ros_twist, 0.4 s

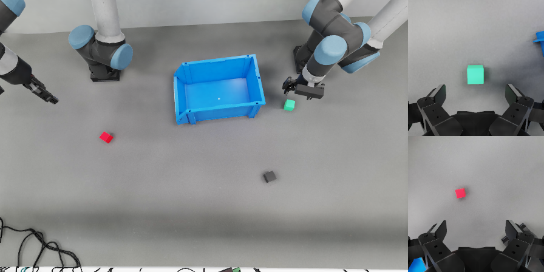R 331 -521 341, 2 1 -100, -67 -74 -2, 85. L 253 388 124, 0 -1 -100, -28 -96 1, 85. Camera 698 39 961, -31 -5 -95, 1 100 -6

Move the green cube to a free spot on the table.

right_twist: {linear: {x: 0.000, y: 0.000, z: 0.000}, angular: {x: 0.00, y: 0.00, z: 0.00}}
right_gripper: {position: 0.085}
left_twist: {linear: {x: -0.002, y: -0.002, z: -0.003}, angular: {x: 0.00, y: 0.00, z: 0.00}}
left_gripper: {position: 0.085}
